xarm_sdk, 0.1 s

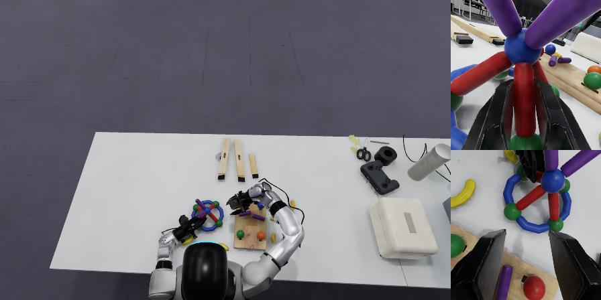R 290 -70 125, -11 64 -76, 91 37 18, 37. L 278 43 52, 56 -83 0, -78 -53 33, 17. Camera -103 -45 1184, 54 -1 -84, -1 -100 0
right.set_servo_cartesian([289.8, -70.3, 124.6, 166.3, -38.6, 121.0])
right.set_gripper_position(371)
left.set_servo_cartesian([278.4, 42.6, 52.0, 89.5, -70.9, 34.8])
left.set_gripper_position(169)

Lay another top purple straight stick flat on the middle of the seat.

right.set_servo_cartesian([285.0, -27.4, 138.1, 158.9, -41.7, 131.9])
right.set_gripper_position(383)
left.set_servo_cartesian([278.6, 42.3, 52.0, 89.4, -70.8, 34.8])
left.set_gripper_position(0)
